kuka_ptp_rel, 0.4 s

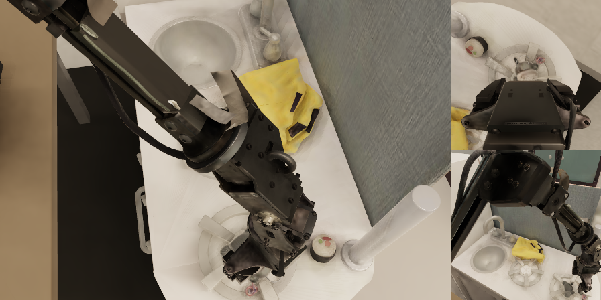R joints -27 41 6 1 44 27, 334 -171 83, 0 -1 -100, -82 -58 1, 56. Camera 279 -278 537, 5 46 -89, 100 -8 2

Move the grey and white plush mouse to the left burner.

PTP_REL {A1 -0.07, A2 1.43, A3 -0.41, A4 0.03, A5 -1.13, A6 -0.07}
